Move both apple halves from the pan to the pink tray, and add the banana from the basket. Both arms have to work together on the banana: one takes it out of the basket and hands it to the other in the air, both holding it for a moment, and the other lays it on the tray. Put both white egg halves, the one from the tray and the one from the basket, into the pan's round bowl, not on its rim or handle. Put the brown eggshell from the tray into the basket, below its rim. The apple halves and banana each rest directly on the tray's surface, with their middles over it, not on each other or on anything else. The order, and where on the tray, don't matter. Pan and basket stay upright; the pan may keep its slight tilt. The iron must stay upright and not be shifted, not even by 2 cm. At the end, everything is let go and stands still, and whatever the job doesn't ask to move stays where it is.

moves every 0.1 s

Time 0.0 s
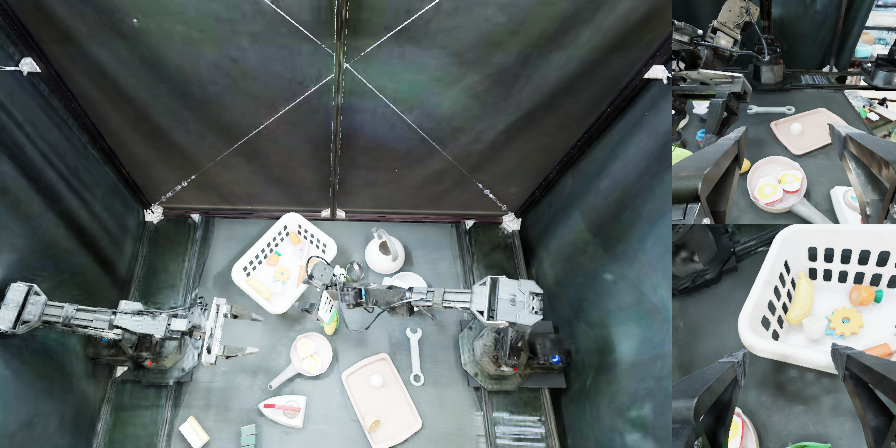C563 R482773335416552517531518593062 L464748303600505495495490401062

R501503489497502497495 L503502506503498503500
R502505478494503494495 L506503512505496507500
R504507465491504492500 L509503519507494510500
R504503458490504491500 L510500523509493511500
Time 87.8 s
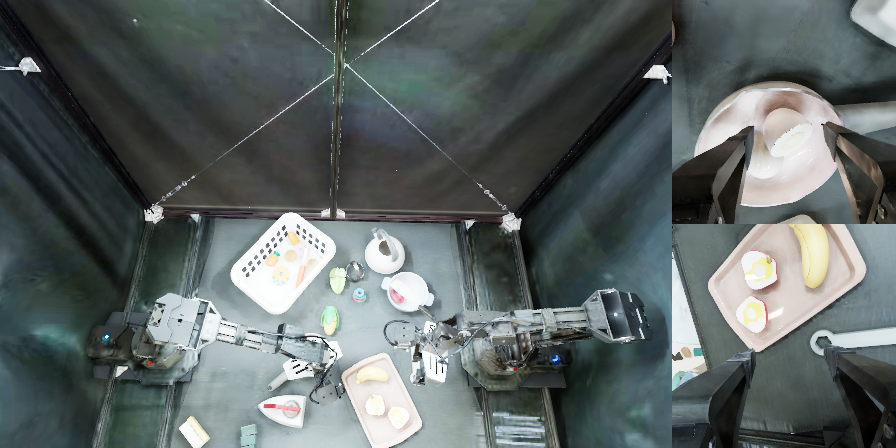C563 R556775285466589469516538591051 L492805295490599503410492457052

L505461499
L509450498
L508447498
L507448497
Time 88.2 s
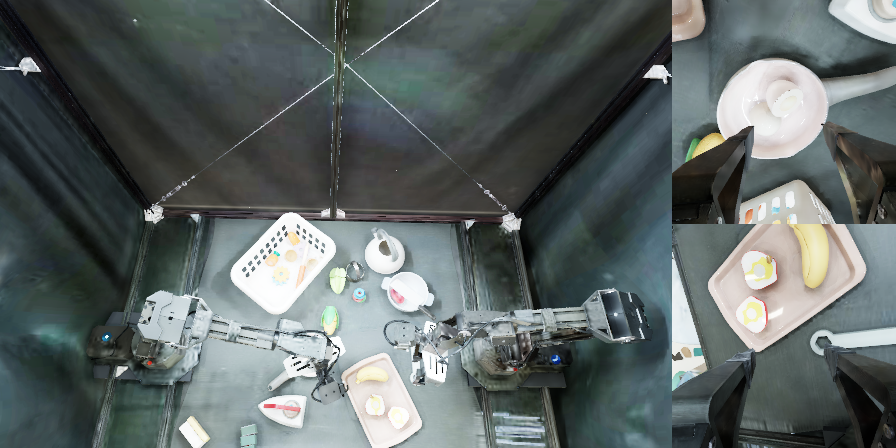C563 R556775285466589469516538591051 L493790295489599503410492456052

L507458497
L506466497
L504480498
L503490498
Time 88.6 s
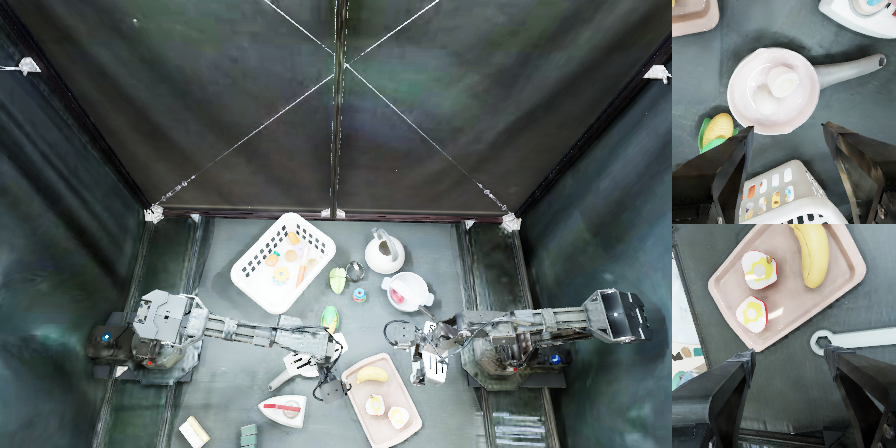C563 R556775285466589469516538591051 L494780295489599503410492456052

L503495498
L503496498
L503496499
L503496498
L503496498
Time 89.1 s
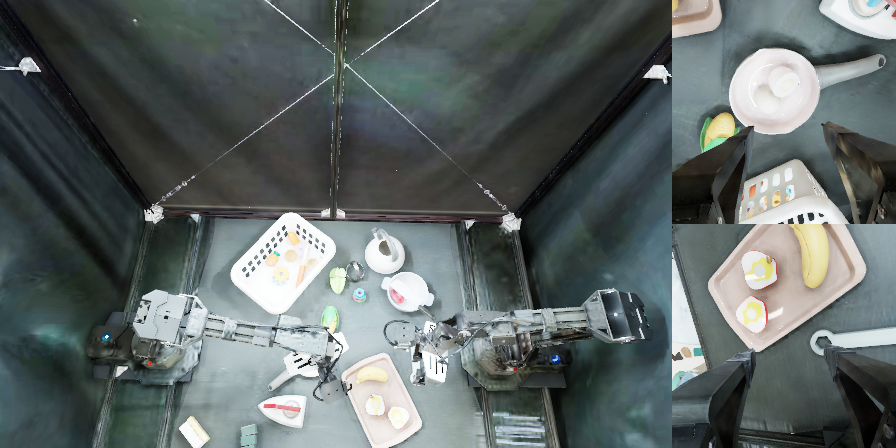C563 R556775285466589469516538591051 L495780295490599503410492456052

L502498498
hold
hold
hold
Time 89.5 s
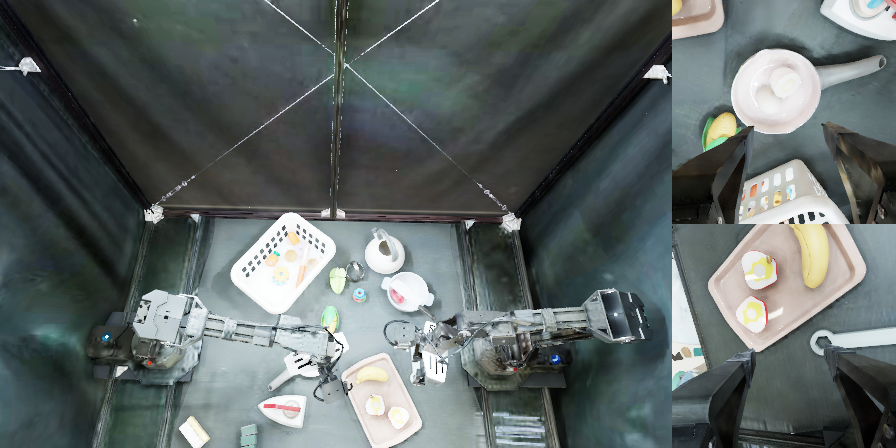C563 R556775285466589469516538591051 L495779294490600503410493456052

hold
hold
hold
hold
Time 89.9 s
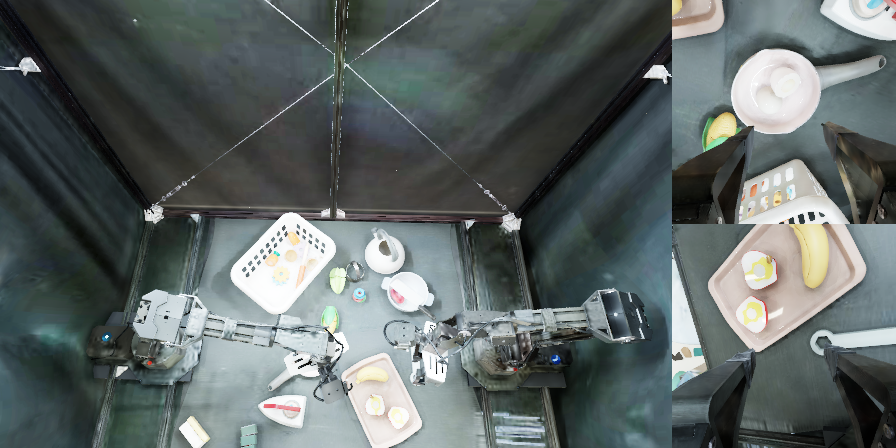C563 R556775285466589469516538591051 L495779294490600503410493456052

hold
hold
hold
hold
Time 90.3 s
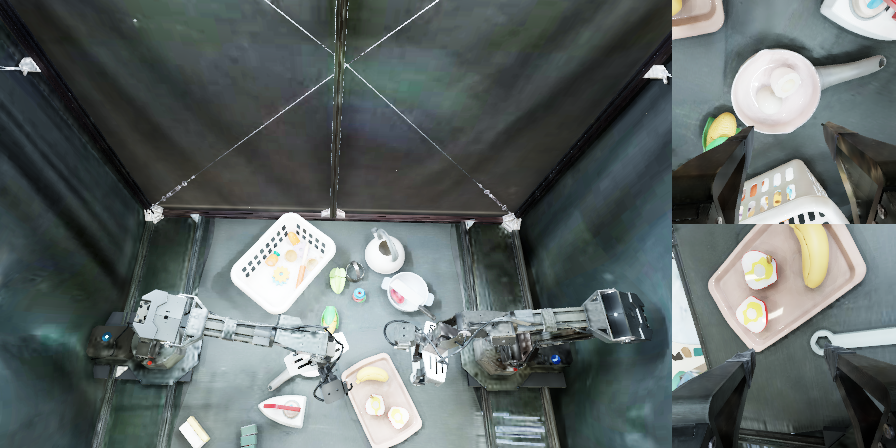C563 R556775285466589469516538591051 L495779294491600503410493456052

done
